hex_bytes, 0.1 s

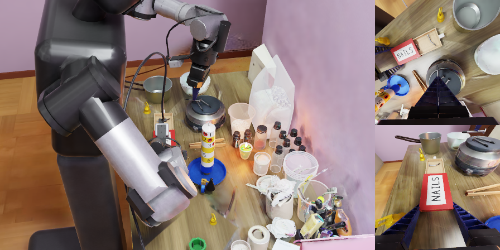R -77 1094 1068, -5 57 82, 100 0 6, 76. L 24 994 1235, -21 98 -5, 31 11 94, 3. Camera 1110, 0 67 74, 100 0 0

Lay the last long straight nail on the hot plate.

800800800800800800A9678D8737C27E780F84DFFF
